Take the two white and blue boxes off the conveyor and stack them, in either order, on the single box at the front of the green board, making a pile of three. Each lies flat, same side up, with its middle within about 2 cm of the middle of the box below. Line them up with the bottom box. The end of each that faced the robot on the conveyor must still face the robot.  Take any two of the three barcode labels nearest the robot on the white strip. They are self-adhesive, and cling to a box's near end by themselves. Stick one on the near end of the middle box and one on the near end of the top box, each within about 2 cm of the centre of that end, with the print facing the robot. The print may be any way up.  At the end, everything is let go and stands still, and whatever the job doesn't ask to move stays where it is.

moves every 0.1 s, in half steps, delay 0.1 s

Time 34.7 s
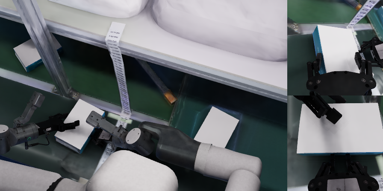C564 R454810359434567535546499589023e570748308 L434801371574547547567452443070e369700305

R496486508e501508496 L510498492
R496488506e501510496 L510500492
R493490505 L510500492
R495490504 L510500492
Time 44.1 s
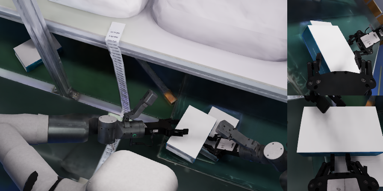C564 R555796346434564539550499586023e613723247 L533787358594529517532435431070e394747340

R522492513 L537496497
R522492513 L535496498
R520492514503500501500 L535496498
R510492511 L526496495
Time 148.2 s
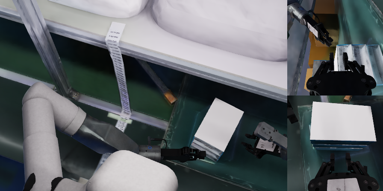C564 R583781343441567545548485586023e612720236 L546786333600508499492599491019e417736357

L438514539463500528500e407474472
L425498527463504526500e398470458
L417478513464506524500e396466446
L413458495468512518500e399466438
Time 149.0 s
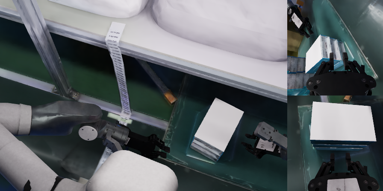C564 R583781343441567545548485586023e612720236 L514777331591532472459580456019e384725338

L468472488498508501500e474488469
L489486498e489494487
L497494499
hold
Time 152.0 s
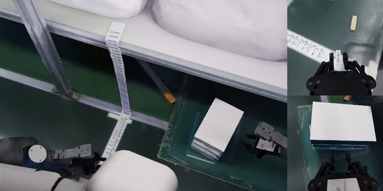C564 R583781343441567545548485586023e612720236 L463815333581559509511501401019e367714305

L506508500e505502526
L504508499
L502504499
L502504499
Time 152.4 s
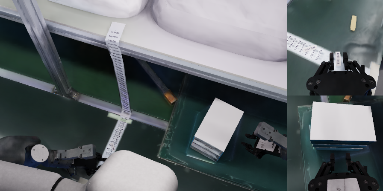C564 R583781343441567545548485586023e612720236 L465816333581558508509501400019e368714308

L502506499
L502506499
L502506499
L502506499
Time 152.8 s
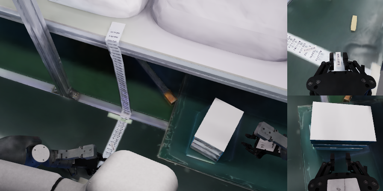C564 R583781343441567545548485586023e612720236 L465817334581558508509501400019e368715309

L499508498
L499508498
L499508498
L499506498
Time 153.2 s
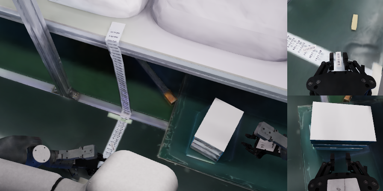C564 R583781343441567545548485586023e612720236 L465818334581558508509501400019e368716310

L499506498
L499508498
L497506499
L495506498
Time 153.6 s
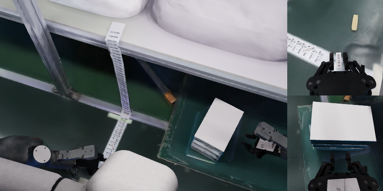C564 R583781343441567545548485586023e612720236 L466819334581558508509501400019e369716311

L495506498
L495506498
L495506498
L495506498
L495506498
L495506498
L495506498
L495506498
L495506498
L495506498
L495506498
L495506498499502503480
L495506498499502503480
L497504499499500503490
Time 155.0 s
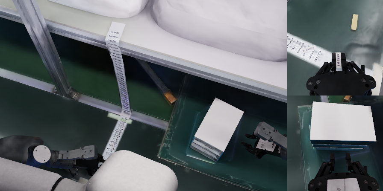C564 R583781343441567545548485586023e612720236 L466819333581558508508501400010e369716311

L497504499499500503491
L497504499501500502491
L496504499501500502491
L496496499
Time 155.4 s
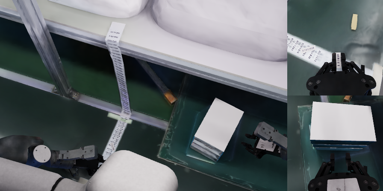C564 R583781343441567545548485586023e612720236 L466819333581558508508501400010e369716311

L497490499
L501482502
L503474503
L504468505
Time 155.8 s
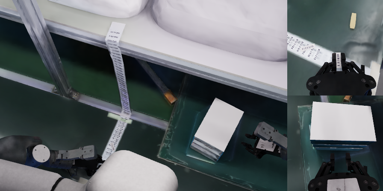C564 R583781343441567545548485586023e612720236 L465817333580560507508501400010e368714308

L506464504
L506462504
L506464504
L504476505
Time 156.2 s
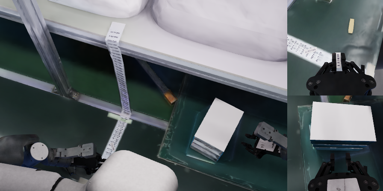C564 R583781343441567545548485586023e612720236 L465811333580560507508501400010e367712303

L504486505
L505492502
L505494502
L505494502
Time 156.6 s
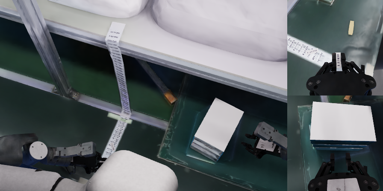C564 R583781343441567545548485586023e612720236 L465810333580559507508501400010e367711301

L505494502
L504496501
hold
hold
hold
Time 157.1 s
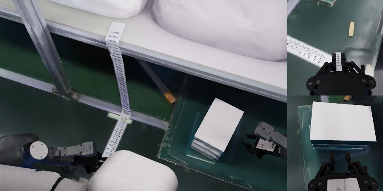C564 R583781343441567545548485586023e612720236 L465810333580559508509501400010e367712303

L510496503504504499491e500504506
L534484511515516495491e502512523
L568468522533532490491e508524546
L597450527548546485491e514534569
L623430522558556479491e524538585
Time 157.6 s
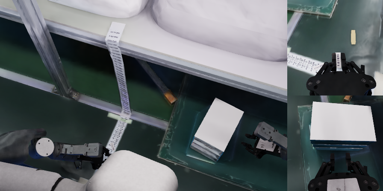C564 R583781343441567545548485586023e612720236 L477804337585553502488523403010e369716310

L636414513567562474491e535536596
L640404494570564471491e546532598
L635396479572562470491e555522599
L621396463569560469491e561512593
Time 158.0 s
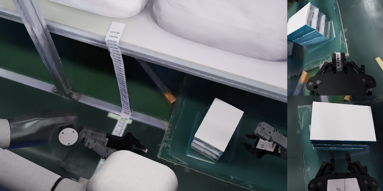C564 R583781343441567545548485586023e612720236 L505785337591538485461570440010e377722329

L603402448561558469491e563506581
L580420446553548475491e559500568
L557440458539536479491e547496549
L533464469523522487491e530498530
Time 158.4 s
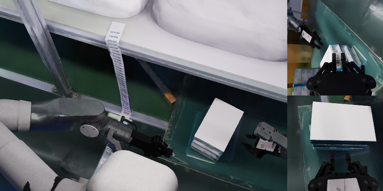C564 R583781343441567545548485586023e612720236 L522768326589530466463592486010e387723342

L514486491509508497491e513498512
L504498499
hold
hold
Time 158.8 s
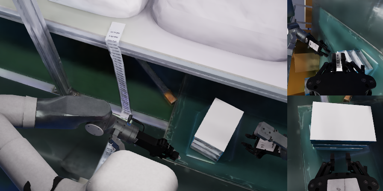C564 R583781343441567545548485586023e612720236 L524766325588530464464593491010e391723345

hold
L506508506499496498491e506504504
L523526523499488496491e518516515
L543554542496480495491e537532527
L559580551497472492491e555548534
L565600551500470489491e567564533
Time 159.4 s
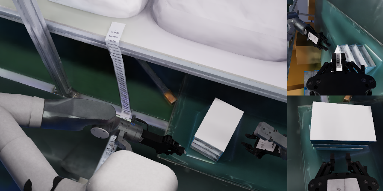C564 R583781343441567545548485586023e612720236 L532774334594525478472595486010e397729349

L563608535505470485491e576578528
L557608516509472484491e580588516
L549596489513478483491e577592502
L542576470516482479491e573588491
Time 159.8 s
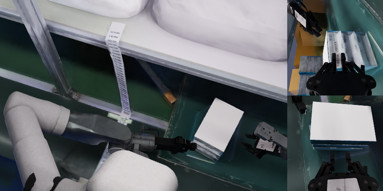C564 R583781343441567545548485586023e612720236 L544793340599512500488599491010e411744352

L533554456516486479491e564578483
L522538454514492484491e548560481
L513522466507496491491e529538485
L505512483e512516493
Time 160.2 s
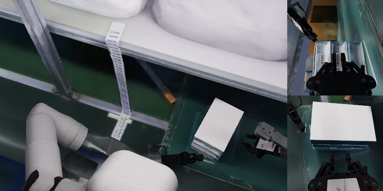C564 R583781343441567545548485586023e612720236 L550800332600499508501600500010e421756350

L501506496
L498504501
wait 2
L502502506
L507502512
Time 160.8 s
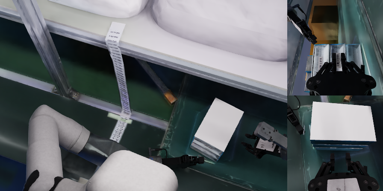C564 R583781343441567545548485586023e612720236 L550801332600499508501600500010e423757350

L510500516
L510498516
L507500512
L506500511
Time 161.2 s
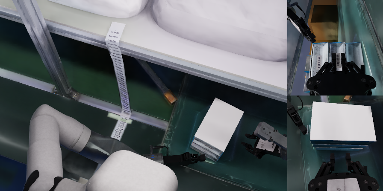C564 R583781343441567545548485586023e612720236 L551801334600499508501600500010e423757350

L506500511
L506498511
L506498511
L505498509
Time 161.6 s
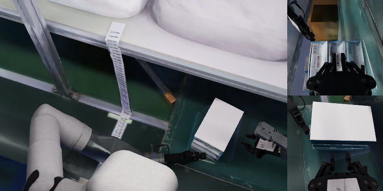C564 R583781343441567545548485586023e612720236 L552801336600499508501600500010e424757350

L505500509
L505500507
L504498505
L504498505
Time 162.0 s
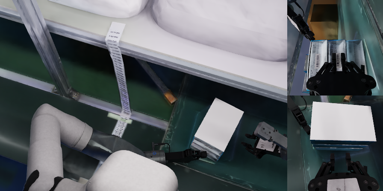C564 R583781343441567545548485586023e612720236 L553801337600499508501600500010e424757350

L505500507
L503500509
L503498508
L505498507
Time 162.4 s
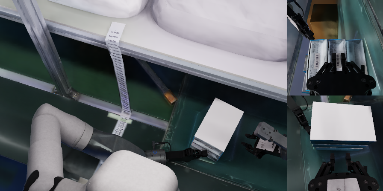C564 R583781343441567545548485586023e612720236 L553801338600499508501600500010e425756351

L505500507
L505500509
L505498509
L503498508
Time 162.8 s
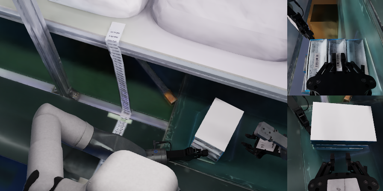C564 R583781343441567545548485586023e612720236 L554801339600499508501600500010e425756351

L502498506
L502498506
L502498506
L499500504
L501500502
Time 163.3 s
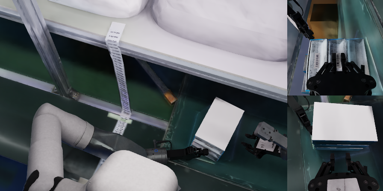C564 R583781343441567545548485586023e612720236 L554801339600499508501600500010e425756351

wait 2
L500500500500500500514
L500500500500500500511
L500500500500500500508
hold
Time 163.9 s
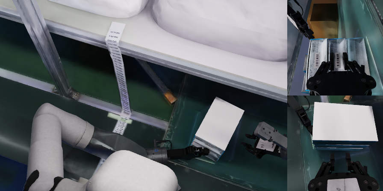C564 R583781343441567545548485586023e612720236 L554801339600499508501600500019e425756351

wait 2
L494498489
L486496479
L486498479
L489496481
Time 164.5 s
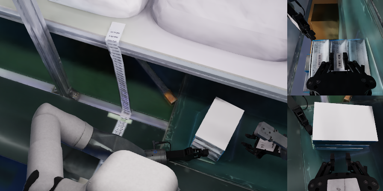C564 R583781343441567545548485586023e612720236 L553800337600499508501600500019e424756351

L488488479
L485484476
L485484476
L486484478
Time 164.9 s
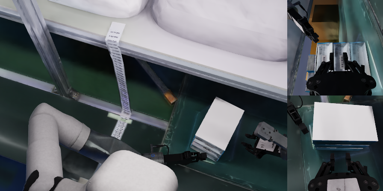C564 R583781343441567545548485586023e612720236 L550797333600499508501600500019e422755351

L490490484
L491490486500502500540
L489486481500502500540
L486482478500500500538
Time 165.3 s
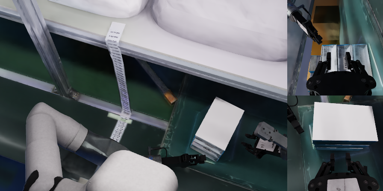C564 R583781343441567545548485586023e612720236 L549795330600499508501600500050e420754351

L487484481500500500520
L493492488500500500509
L496498495
hold
